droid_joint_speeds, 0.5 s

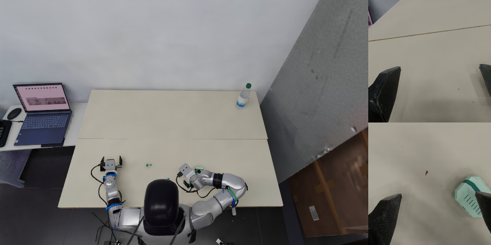R joints -70 -73 78 -42 109 43 -49, 232 -114 48, 44 15 -89, 65 -73 20, 74. L joints -8 25 20 12 -10 4 -14, 348 335 30, 96 17 -23, 12 -97 -20, 82. Camera -101 -49 1150, 52 -3 -85, -2 -100 2

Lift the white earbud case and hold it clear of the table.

[0.42, -0.22, -0.04, -0.19, -0.14, -0.72, -0.26, 0.08, 0.00, 0.00, 0.00, 0.00, 0.00, 0.00, 0.00, 0.00]
